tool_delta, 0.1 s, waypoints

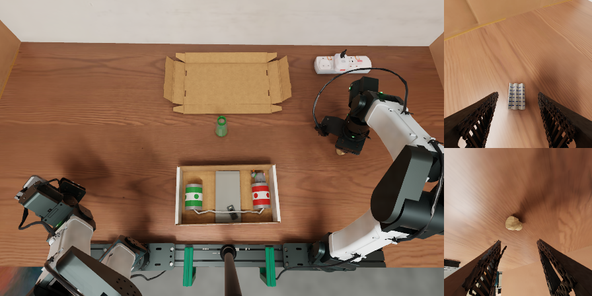R 408 719 265, 31 95 -3, 43 -11 90, 58. L -466 724 104, -65 67 37, 49 -1 87, 66. Camera 790, 1 95 32, 100 -1 0

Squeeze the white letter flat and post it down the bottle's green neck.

R504504485491497473501 L492494505503496498499
